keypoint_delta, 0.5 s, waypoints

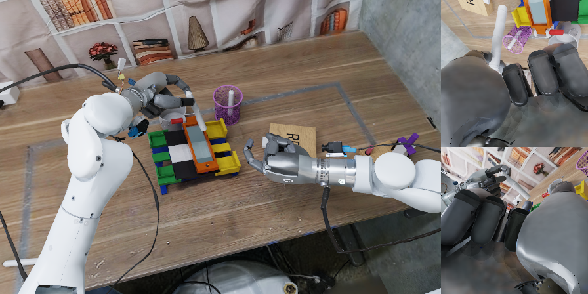R 92 649 456, -40 8 91, 92 5 39, 34, tips -36 -147 228, -31 -188 228, -10 -145 131, 11 -149 125, 27 -153 115. L -68 600 539, 76 63 16, -42 29 86, 13, tips -24 154 231, -25 175 231, -4 146 139, 19 148 135, 33 153 123. Camera 875, 0 83 55, 100 0 0

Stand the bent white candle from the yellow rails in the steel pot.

R500500500496500498504500502t500500500i500500500l500500500 L462509540498493517489506538t500500500i500500500r500500500
